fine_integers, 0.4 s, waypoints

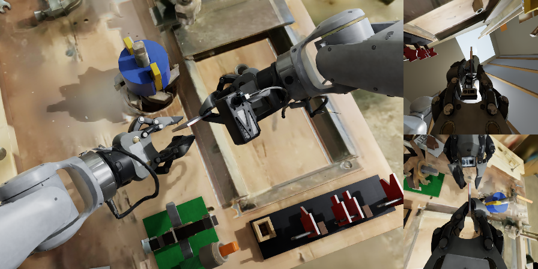R 447 -34 198, 7 84 -54, 90 18 39, 5. L 435 13 201, 34 -87 -37, 90 18 39, 22. Camera 223 42 798, 30 -9 -95, -29 -96 0
44677,-3432,19826,-13278,-20205,-11547,480,43497,1320,20148,14449,13546,-5016,2211

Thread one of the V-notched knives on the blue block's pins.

44654,-3427,19827,-13282,-20203,-11558,0,43831,661,19745,14520,13587,-4971,0
